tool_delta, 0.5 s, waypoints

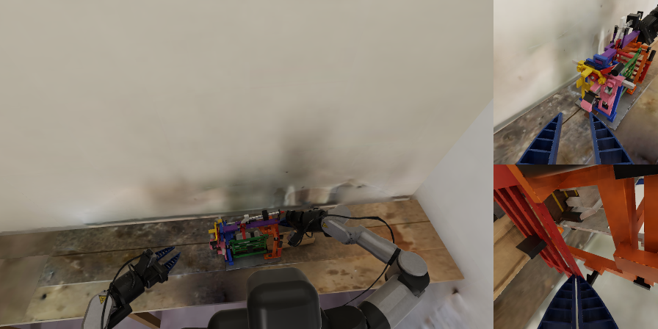R 122 1064 552, -65 69 30, -62 -72 30, 1. L -297 934 367, 61 32 73, 77 0 -64, 30. Camera 1203, -2 76 65, 100 3 0

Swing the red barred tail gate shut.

R505504506499500500499 L500500500500500500499
